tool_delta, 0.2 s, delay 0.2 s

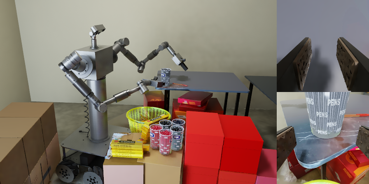R 182 643 1983, 57 26 78, 81 0 -59, 77. L 443 575 2204, 64 73 -24, -34 -1 -94, 30. Camera 1414, 0 34 94, 100 0 0

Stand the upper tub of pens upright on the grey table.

R509499460499500500501 L500502500500500500501
